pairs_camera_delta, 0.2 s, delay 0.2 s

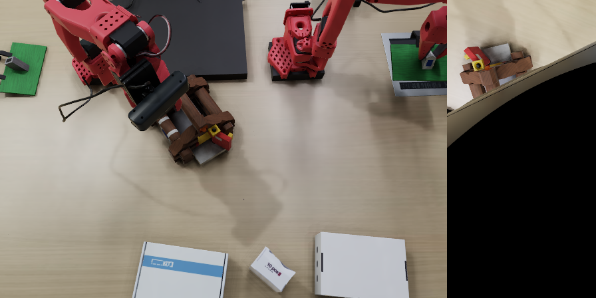R -91 -61 581, 7 43 90, -93 35 -9, 28. L 350 -158 624, 4 37 93, -100 -3 6, 15. Camera 641, -1 -36 -93

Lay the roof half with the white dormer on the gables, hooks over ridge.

R: position x=+0 y=+1 z=+1 rotation rx=+3.6 ry=+18.9 rz=+40.9 grip=+1 | L: position x=+1 y=+0 z=-9 rotation rx=+2.0 ry=+17.5 rz=+42.1 grip=-15
